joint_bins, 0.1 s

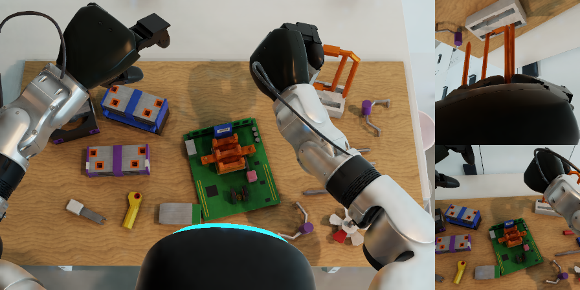R joints -54 -26 59 25 -88 17 16, 443 -81 152, 55 -45 -71, 62 79 -2, 7, tips -29 79 132, -26 92 124, -56 40 57. L joints -42 62 -40 8 21 -14 12, 379 129 224, 41 -39 -82, 56 -60 57, 41, tips 4 58 133, 6 108 136, 43 42 57. Camera 0 0 859, 38 4 -92, 9 -100 -1

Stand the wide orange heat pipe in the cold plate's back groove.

128 113 122 110 145 112 128 0 128 128 128 128 128 128 128 128 128 128 128 128 128 128 128 128 126 128 128 128 128 128 128 128 128 128
